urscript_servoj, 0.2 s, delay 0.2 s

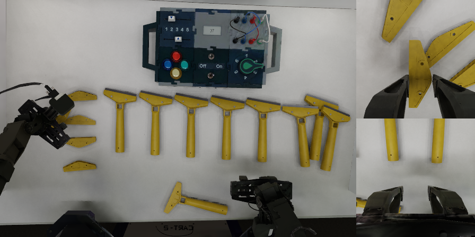R joints 21 -8 58 -1 42 -157, 192 -214 113, -1 0 -100, -2 -100 0, 44. L joints 12 25 29 0 36 58, 352 364 46, 1 0 -100, -74 -67 0, 29. Camera 431 -9 875, -8 1 -100, 0 -100 -1
servoj([0.3643, -0.1479, 1.0099, -0.0207, 0.7248, -2.7364]) # right
rq_move(98) # right
servoj([0.2107, 0.4301, 0.5040, 0.0013, 0.6229, 1.0044]) # left
rq_move(151) # left

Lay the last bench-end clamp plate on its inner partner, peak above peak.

rq_move(96) # right
servoj([0.1228, 0.4398, 0.5174, 0.0052, 0.5990, 0.7325]) # left
rq_move(188) # left
